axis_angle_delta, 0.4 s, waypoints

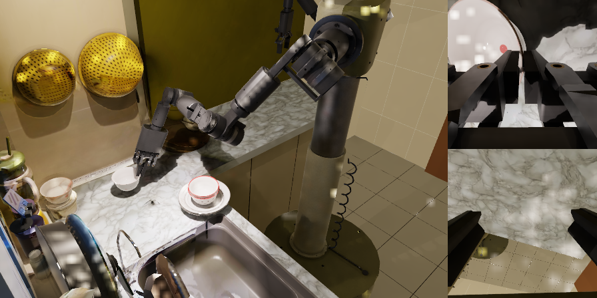R 466 -424 332, 2 0 -100, -1 -100 0, 78. L 642 518 92, 25 32 -91, -58 -71 -41, 4. Base. Head 51 50. Camera -216 1301 963, 43 -71 -56, -86 -52 0

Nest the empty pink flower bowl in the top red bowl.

right position: 0.0 0.0 0.0
left position: -7.6 -3.5 7.4; rotation: 0.04 -0.03 1.00 24.8; gripper: 0.0
base: 0.0 0.0 0.0
head: -0.1 0.0
